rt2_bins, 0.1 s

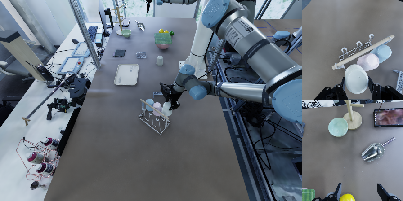R 496 -766 245, 15 7 -99, -3 -100 -7, 88. L 283 594 206, 25 12 -96, 43 -91 0, 61. Camera 376 1125 1004, 3 -58 -81, -100 -4 -1

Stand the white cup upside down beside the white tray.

0 128 128 128 128 128 128 0 129 123 143 128 128 128 195
